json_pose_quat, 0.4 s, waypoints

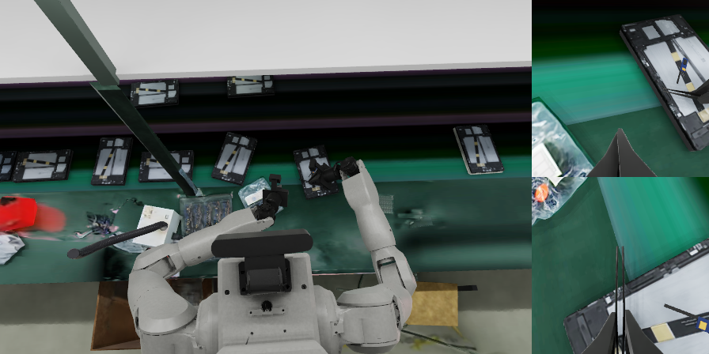R 519 -223 58, 6 65 -76, 93 -32 -19, 7. L 488 -83 101, 72 -33 -61, -28 -94 18, 0. Camera 54 -10 1296, 38 -1 -93, -7 -100 -2
{"right": {"position": [0.519, -0.223, 0.058], "rotation": [0.271, -0.781, -0.518, -0.220], "gripper": 0.007}, "left": {"position": [0.488, -0.083, 0.101], "rotation": [0.143, 0.893, -0.092, 0.417], "gripper": 0.000}}

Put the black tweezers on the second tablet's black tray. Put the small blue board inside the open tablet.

{"right": {"position": [0.609, -0.094, 0.070], "rotation": [0.279, -0.743, -0.583, -0.174], "gripper": 0.000}, "left": {"position": [0.464, -0.029, 0.096], "rotation": [0.143, 0.906, -0.028, 0.397]}}
